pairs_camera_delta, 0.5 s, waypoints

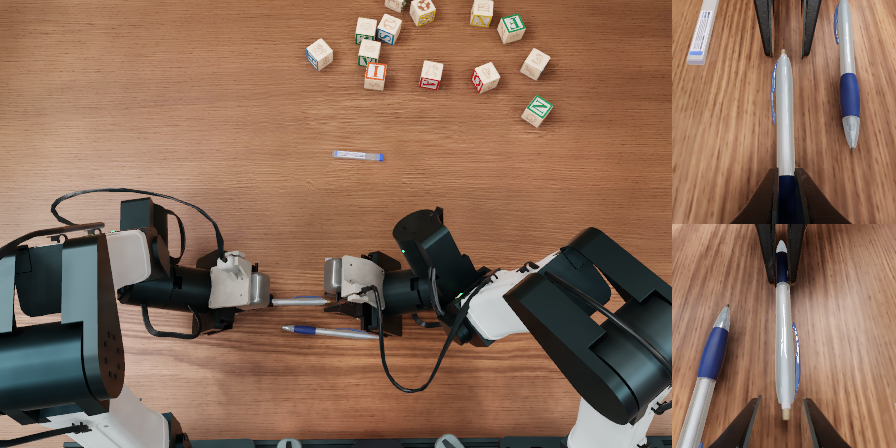R -3 107 897, -83 18 53, 2 -94 35, 21. L -98 105 895, 79 20 57, 1 94 -33, 10. Camera 898, 0 -32 -95

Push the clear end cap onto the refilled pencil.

R: position x=+78 y=-1 z=-11 rotation rx=+0.3 ry=-1.1 rz=-1.2 grip=+1 | L: position x=+0 y=+0 z=+0 rotation rx=+0.0 ry=-0.2 rz=+0.1 grip=-3
